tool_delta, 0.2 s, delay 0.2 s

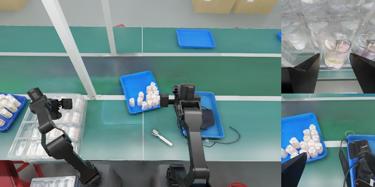R 192 672 432, 1 65 76, 100 0 -2, 86. L -477 832 488, -1 78 63, -100 0 -1, 43. Camera 950, 1 83 56, 100 -1 0

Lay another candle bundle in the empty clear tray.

R500500500500500500501 L471461472500503531501
